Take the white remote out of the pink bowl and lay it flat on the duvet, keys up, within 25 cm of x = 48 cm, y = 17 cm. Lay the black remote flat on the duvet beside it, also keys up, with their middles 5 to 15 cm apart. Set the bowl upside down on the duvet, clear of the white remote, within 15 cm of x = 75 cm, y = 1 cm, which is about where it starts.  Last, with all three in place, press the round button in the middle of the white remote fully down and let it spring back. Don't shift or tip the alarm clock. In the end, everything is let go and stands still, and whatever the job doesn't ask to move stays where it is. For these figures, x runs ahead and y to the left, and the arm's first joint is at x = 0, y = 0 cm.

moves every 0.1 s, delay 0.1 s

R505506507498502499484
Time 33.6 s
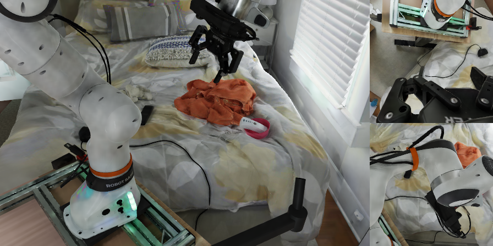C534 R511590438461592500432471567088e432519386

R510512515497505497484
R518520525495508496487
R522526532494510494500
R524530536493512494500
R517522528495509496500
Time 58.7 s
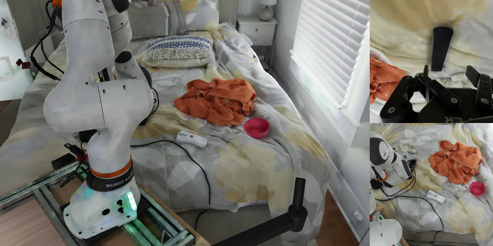C534 R447686568506587549401500511075e436548474

hold
R500508499
R499516499500501500500
R499530500
R498541501501503500500
R498543503501503500500
R498541505501503499500
R498535506
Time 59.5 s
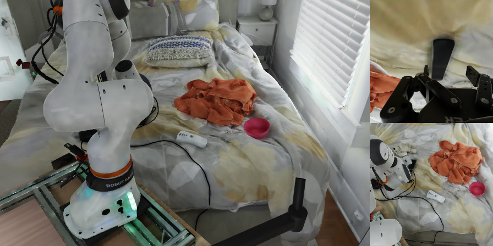C534 R447697566506588548401500512075e434555478

R500528507
R500520507
R501516507
R501513506
R501511506
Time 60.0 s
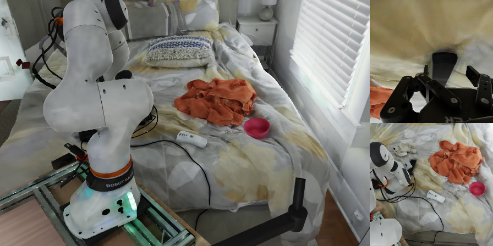C534 R446706567506588548401500513075e431564482

R501510505
R501510505
R501510504
R501509504
R501506504
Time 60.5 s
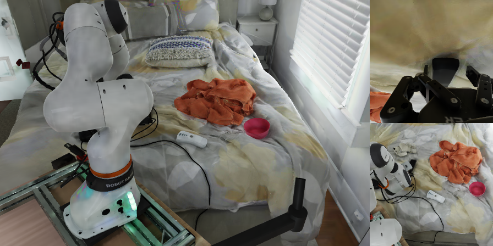C534 R446710567506587548401500513075e431567484

R501503504
R501500504
R501500503
R501500502
hold
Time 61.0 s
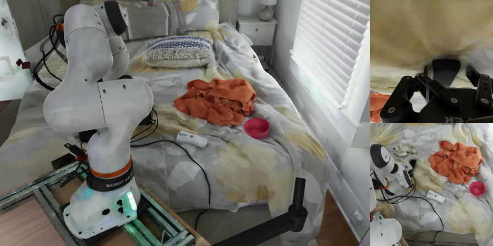C534 R447711568507587549401500514075e430569484

hold
hold
hold
hold
hold
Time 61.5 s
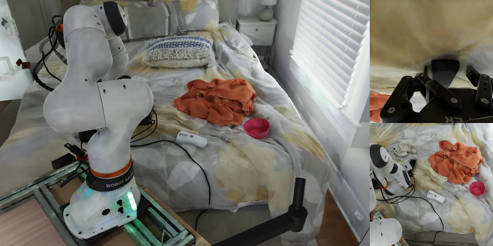C534 R446711568507587549401500514075e429569484

hold
hold
hold
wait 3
R499500500500500500460
R499500500500500500460
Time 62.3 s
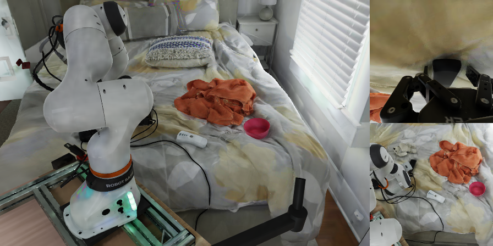C534 R447711568507587549401500514073e429569484

R499500500500500500460
R500501499500500500460
R500502498499500500460
R500502498499500500460
R500502498499500500460
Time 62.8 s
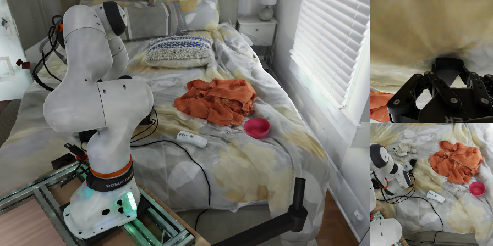C534 R447711568507586550401500514049e429569484

R500502498499500500460
R500502498
R500502498
R500502498
R500502498
R500502498
R500502498
R500502498
R500502498
R500502498
R500502498
R500502498
R500502498
R504492496497498498490
R508482494495497496490
R516462491492493491490
R523441488489491488490
R529423485487489486490
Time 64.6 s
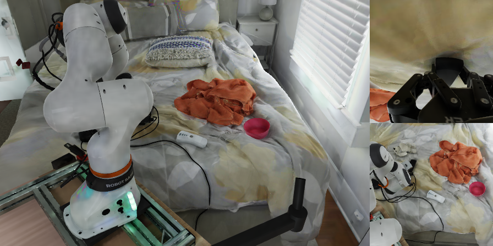C534 R450708567511589544401509508049e431564482

R522431488491492491490
R522426486491491491490
R522435482490489490490
R523439480487487488490
R522445481487486488490
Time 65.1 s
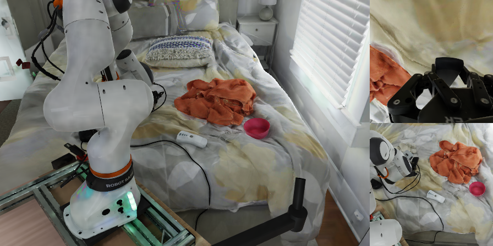C534 R459690564520592533403523495049e437547474

R522450483486486487490
R522456484486486487490
R523460485486486487490
R524461487486486487490
R526462490486486486490
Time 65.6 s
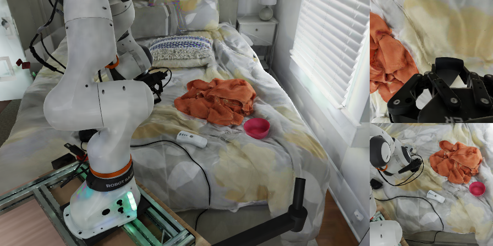C534 R468678557533593517411537472049e442537465

R527462492485486486490
R528462494485487486490
R528464495485487486490
R529466496485487486490
R530469496485488486490
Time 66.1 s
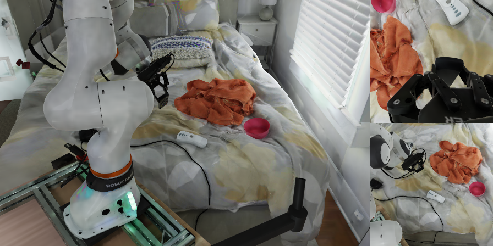C534 R480668551549587501427542447049e443533462

R530471495485488486490
R530474496484488486490
R530477496484489486490
R531480497483489486490
R531484498483490486490
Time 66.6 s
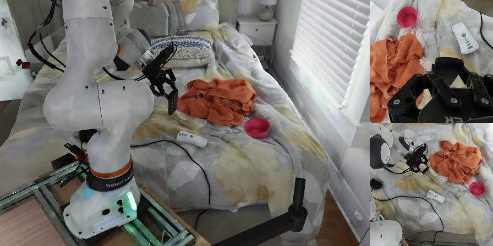C534 R491662545562578490441538429049e443533462

R533488499483490485490
R534490499482491485490
R535492499482492485490
R536492500481492485490
R536492500481493484490
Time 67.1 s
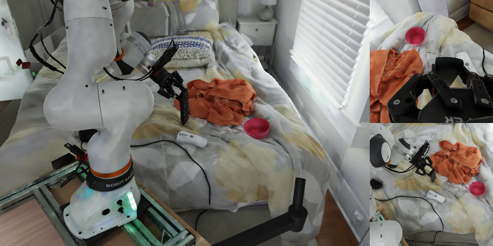C534 R502660539575562478454526415049e442537466

R536491500481494484490
R536493501481495484490
R536494501481495485490
R536503501483496486490
R537512501486497488490
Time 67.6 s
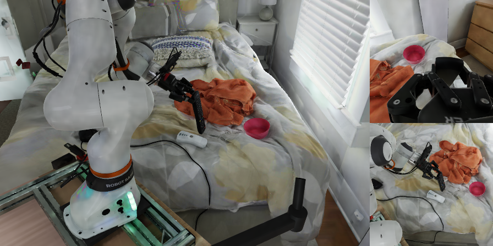C534 R515661533586541469462508408049e440546473

R534516502489497490490
R512515510494498493490
R489516517498499496490
R471522521501499501490
R459527523503499504490
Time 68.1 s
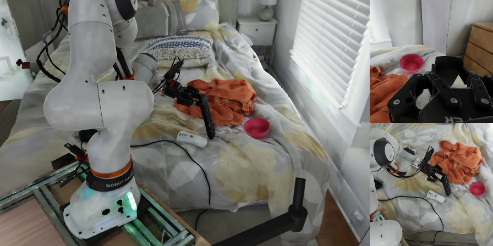C534 R522664532590526466465499406049e439555479

R457528522504500506490
R456531521505501509490
R458532519506502512490
R459532519507503513490
R460534519507503515490
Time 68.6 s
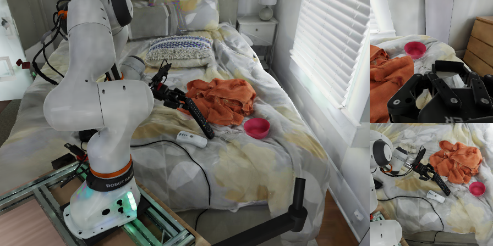C534 R505672539589533468467498406049e435560481

R460537520508502516490
R461538521508502517490
R464542520508502519490
R467544520509502519490
R472543519508502518490
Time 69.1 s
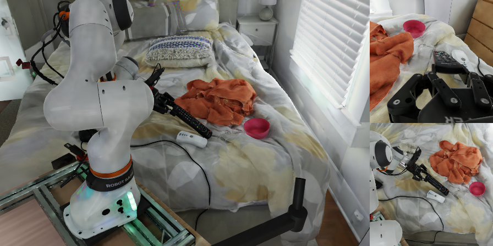C534 R492684543582549470467498406049e435562483

R477540517508502517490
R482536516508502515490
R485531514507502514490
R489522513506502510490
R491519512505502509490
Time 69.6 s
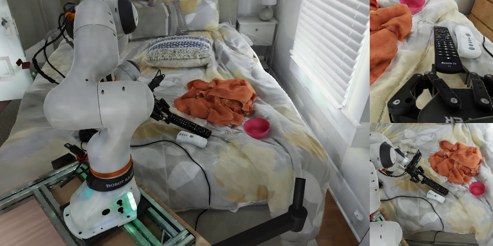C534 R487695545575560472466498406049e438564484

R492517511505501509490
R492517511505501509490
R492516511505501508490
R492516510505501508490
R492515510505501508490
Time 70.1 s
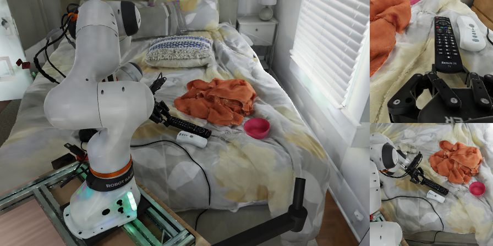C534 R486699545572564473466498406049e440566485

R492515510505502508490
R493512510505502507490
R494509509504502506490
R494506509504501505490
R494505509504501505490
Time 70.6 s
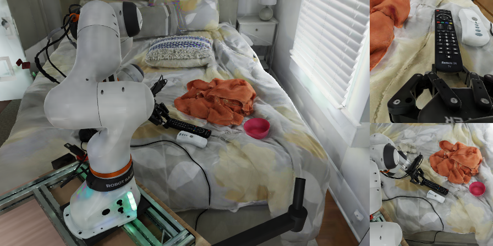C534 R485702546569567474466498406048e441566485

R494505509504501504490
R494505509504501504490
R495504508503501504490
R496504507503501504490
R496504507503500503490
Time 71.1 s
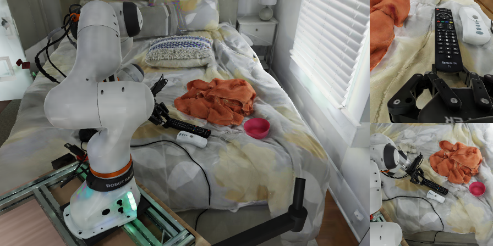C534 R485702546568568474465499406048e441566485

R496504506502500503490
R496504505502500502490
R496504504
R497504504
R497504503
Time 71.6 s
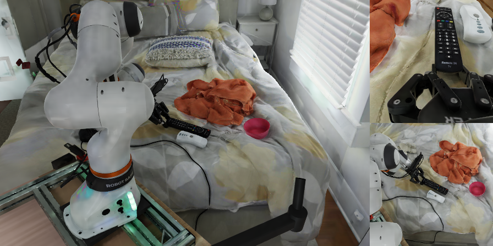C534 R484702547567569474465499406048e441566485

R497504503
R499502500501500502518
R501500497501500502518
R497490498501500502518
R493478497500501502511
R492458497498504504500
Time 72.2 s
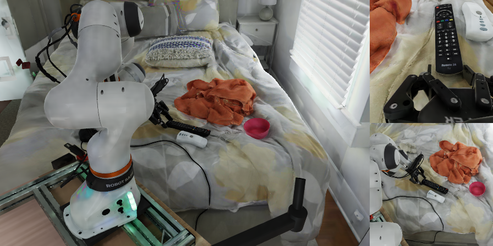C534 R484703548566571475465500406065e442565485

R492440497497506506500
R507439493494511510500
R522446488493514514500
R536459485492516517500
R545469483493516518500
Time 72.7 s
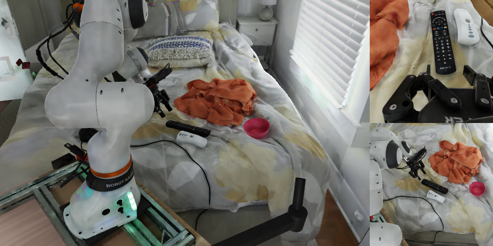C534 R484689550553579468456493411066e448558481

R546475484494516519500
R543477484495516520500
R539476486497515520500
R537475487498515521500
R522478489497510514500
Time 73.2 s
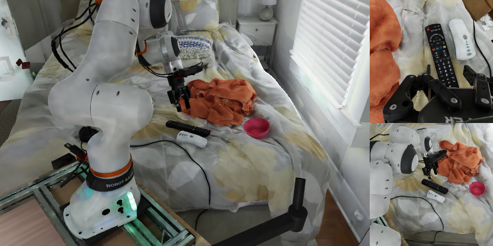C534 R503683547522589459442479422066e465555478

R522478489499510515500
R522478490500510516500
R514482490499508513500
R523480489501509514500
R527480489502510516500
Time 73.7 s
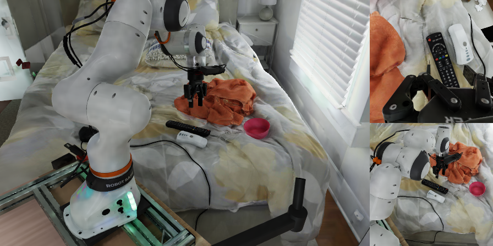C534 R516677545497593463435470430066e478555474

R518483490501507513500
R524484490503508514500
R526486491505510515500
R516489492503507512500
R522491492504508513500
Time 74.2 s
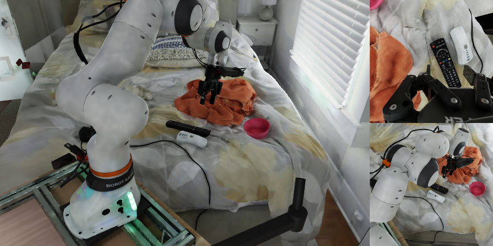C534 R529673543477594475432466435066e489555468

R525492493506509515500
R528494494510511516500
R532495493512512516500
R532497492514513516500
R531499495515513514500
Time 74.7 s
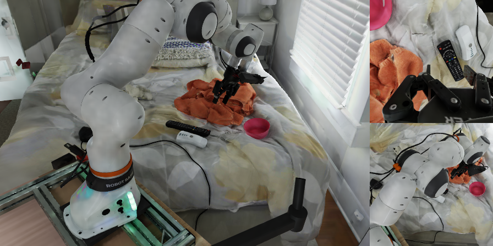C534 R542671541459591495427464441066e499557461

R529501498517513512500
R528504500518513510500
R527506501518513508500
R525507499518513507500
R523509498518513506500
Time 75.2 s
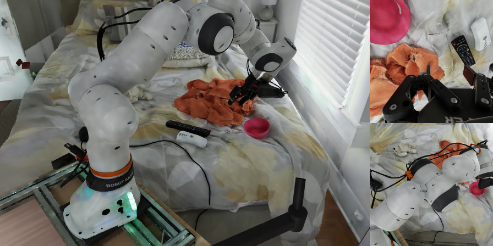C534 R557671540452584524420470448066e509560452

R522509497519513505500
R521509497519514503500
R521509497519514502500
R520509497518514500500
R519509498517514499500
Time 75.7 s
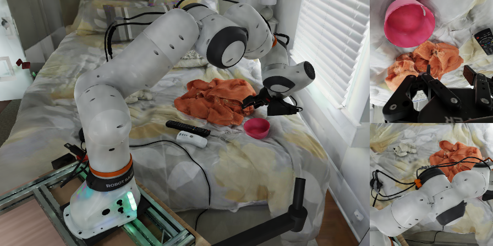C534 R572674538459572556411480460066e517563442

R519509498517515498500
R518509499517515497500
R519511499516515496500
R520513500514514496500
R509510502510508497500
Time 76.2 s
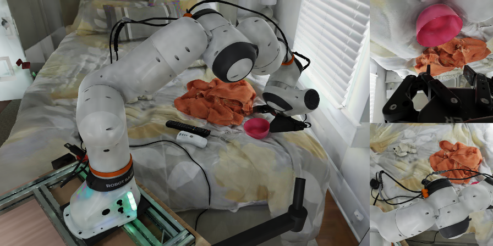C534 R587677536480558579402492480066e522567433

R506511504506504498500
R505511507504501498500
R506510509503500498500
R507509511503500499500
R506509511503499499500
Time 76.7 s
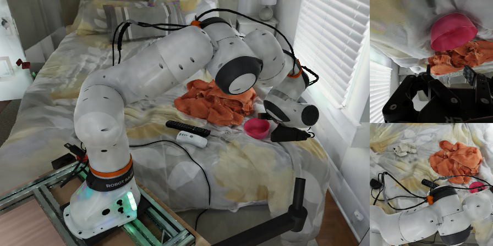C534 R593681533489553584401496489066e525572429

R504508510503499499500
R503507510503499499500
R502506510502498499500
R501505510502498499500
R500505511502498499500
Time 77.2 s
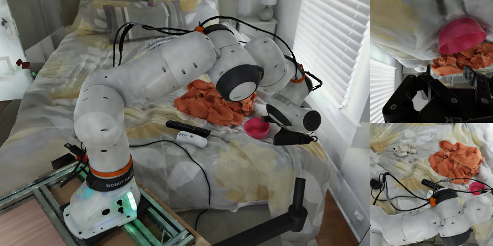C534 R598684533492551585400497492066e526576429

R497504511502497499500
R495503511502497500500
R493501511501497500500
R491500511501497500500
R490499511501496500500
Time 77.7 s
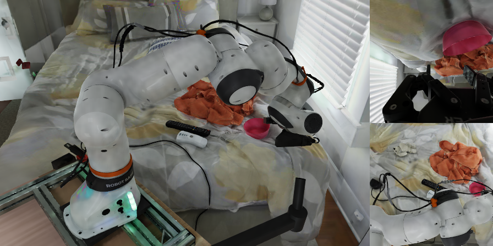C534 R600685533493551586400498493066e526578429

R490500511501496500500
R491500510501497500500
R493501507501497500500
R495500504
R498500501
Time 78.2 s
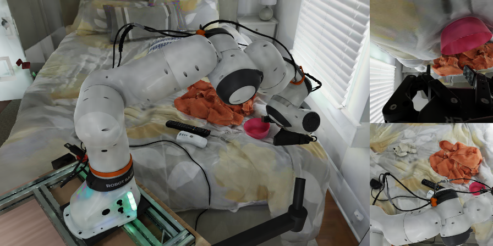C534 R598685536491550586400498491066e526579430

hold
R501500497
R500500497
R500500497
R499500498
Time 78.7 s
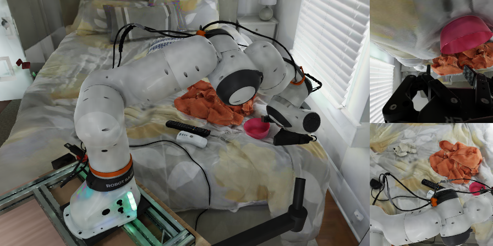C534 R598685536491549586401498490066e526579430

hold
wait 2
R499503501498500500466
R500506503497500500466
R500514509493501500469
R501522514490502500479
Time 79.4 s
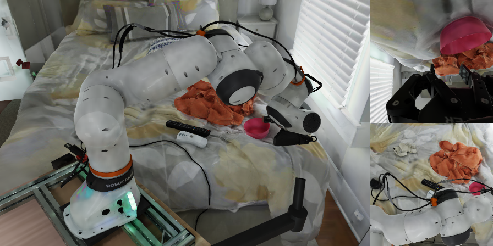C534 R598686536490550586401498490049e526580431

R502528518488503501488
R504530519487503500500
R506526516489503500500
R507523513493504500500
R509519509495504500500
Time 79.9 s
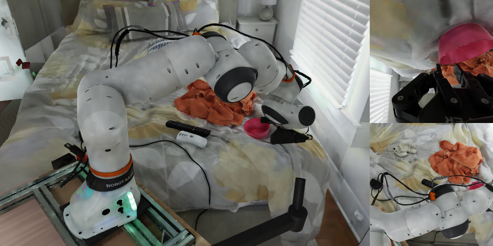C534 R596693541490558581401497490032e524583438

R509518506497504500500
R509515504497503500500
R508514504497503500500
R507513506497503500500
R506513507497503500500
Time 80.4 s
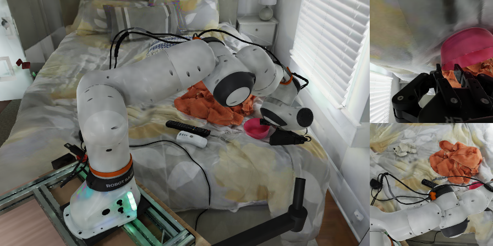C534 R597697543490559580401496490032e524587441

R505514507497503500500
R505513506497503500500
R506511504497503499500
R506509502497503499500
R507507501497503499500
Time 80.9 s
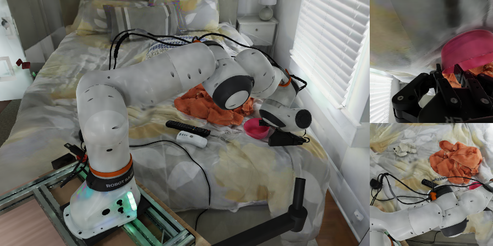C534 R596699545490559580401496491032e524590442

R506506501497503499500
R506506501497503499500
R504505502497502500500
R502504502
R502502502
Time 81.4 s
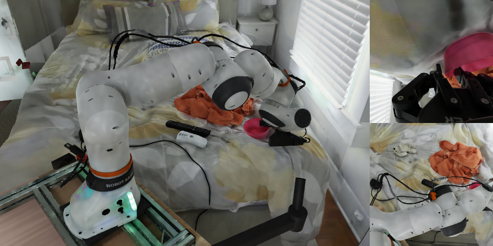C534 R598700545492561579400497492032e524591442

hold
hold
hold
hold
hold
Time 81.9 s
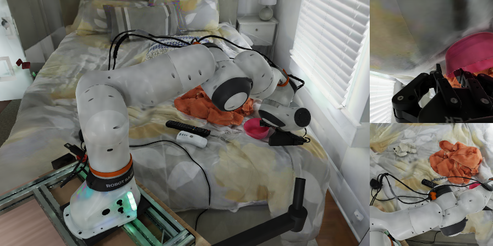C534 R598701545493561579400497493032e523592443

hold
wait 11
R498499499500500500468
R498499499500500500468
R498499499500500500472
R498499499500500500481
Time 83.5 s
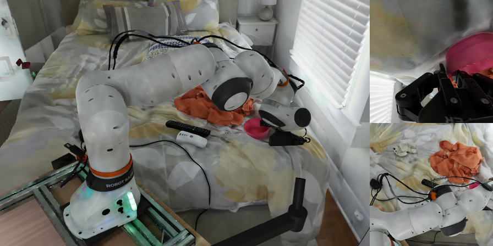C534 R598701545493561579400497493015e523592443

R498499499500500500490
R498499499500500500495
R499499499500500500495
R499499499500500500495
hold
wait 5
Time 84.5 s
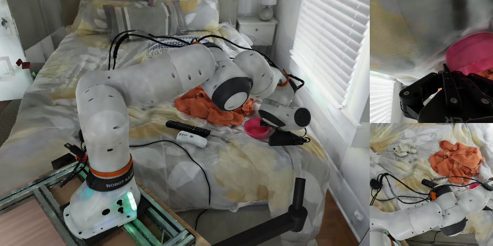C534 R598701545492561579400497493005e523592443

hold
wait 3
R500490499
R500480499
R497465495501503503495
R495453492503505505495
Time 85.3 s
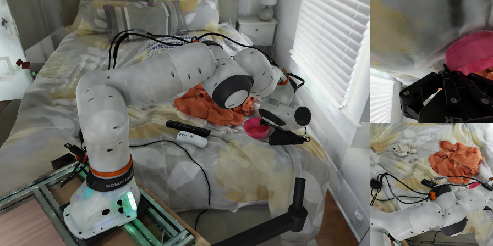C534 R598699545492561579400496493005e523589442

R490453487505510511495
R485457481506514515495
R481465476507517518495
R479470474506518519495
R483479482503523530495
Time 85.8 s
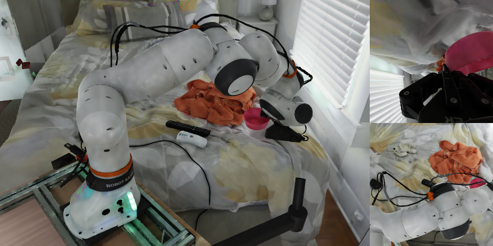C534 R595685539495554584402482506005e524575435

R489485491500528542495
R495489500498532551495
R498490507498534555495
R501492509497535556495
R503493508497535557495
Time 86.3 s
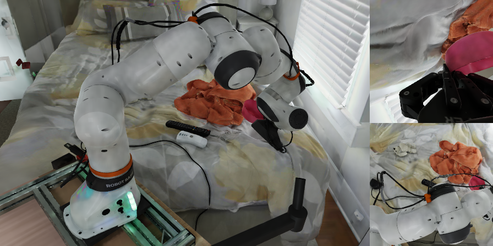C534 R591682533497552586434434537005e523568430

R504493509497535557495
R504492509498535558495
R503492509499535558495
R503492509499535558495
R503492509499535558495
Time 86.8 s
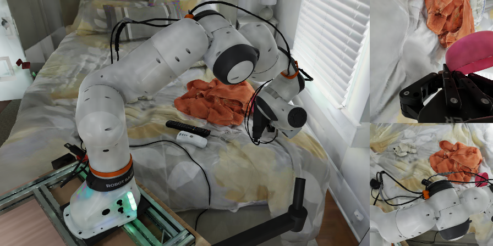C534 R591682533498553585523418552005e522567433

R503492510499535559495
R503491510499536559496
R503491511499536559495
R502491511499535559496
R501491511500535559496
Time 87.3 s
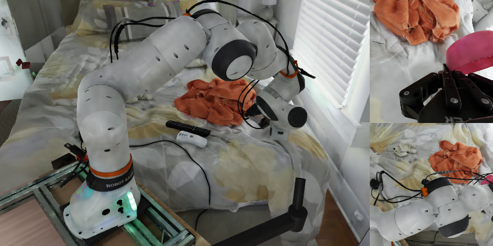C534 R591682533498553585585457529005e521566434

R499495507507528546496
R496499503514521532496
R494503497519516522496
R494506494523514518495
R496507494525514515495
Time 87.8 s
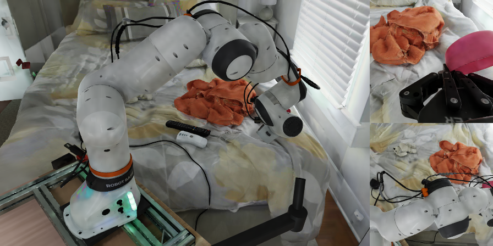C534 R589683531501544590600502498005e522567432

R497507495526514513495
R498507497525514512495
R499506499525514511495
R501507502522512509495
R504507504518509507495
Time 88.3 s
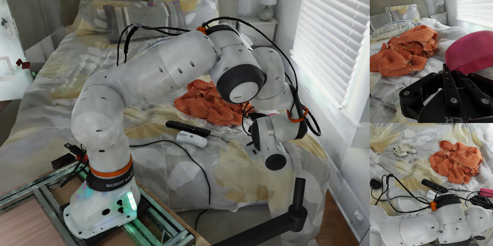C534 R584688525511520597596522484005e527574422

R507507506513507504495
R509505509509505502495
R512503511507504500495
R513503512506503500496
R514504512505502499496
